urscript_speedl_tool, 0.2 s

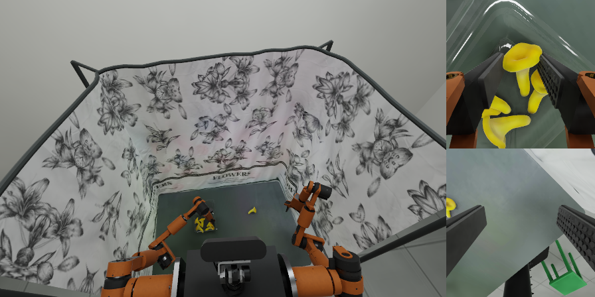R 396 1127 475, -1 100 -2, 74 0 -68, 73. L -118 1324 522, 17 98 3, 72 -10 -69, 37. Camera 1347, -2 74 67, 100 2 0

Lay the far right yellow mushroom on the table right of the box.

speedl(in_tool([0.000, 0.000, 0.000, 0.00, 0.00, 0.00]), a=5) # right
rq_move(0) # right
speedl(in_tool([0.009, 0.008, -0.064, 0.00, 0.00, 0.00]), a=5) # left
rq_move(140) # left
